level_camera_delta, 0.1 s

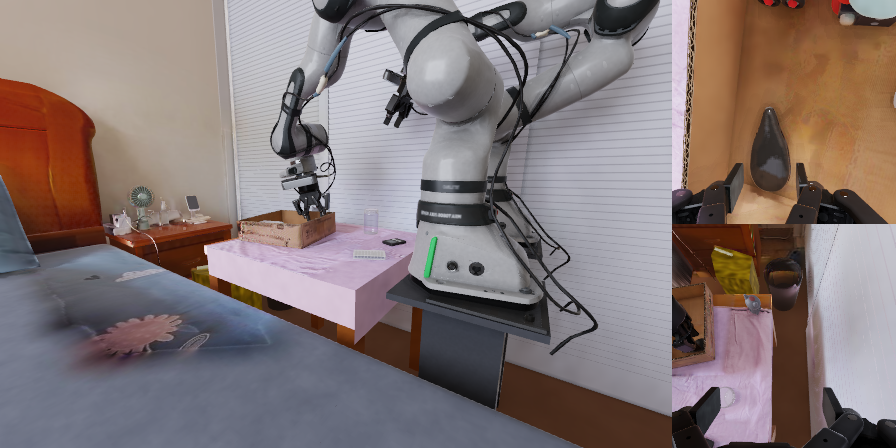R 210 -162 1117, -38 88 29, 59 -1 81, 89. L -72 188 997, 21 98 -5, -94 22 25, 50. Camera 234, 0 19 98, 100 0 0

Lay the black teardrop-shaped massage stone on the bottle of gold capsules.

L502514499500500501500
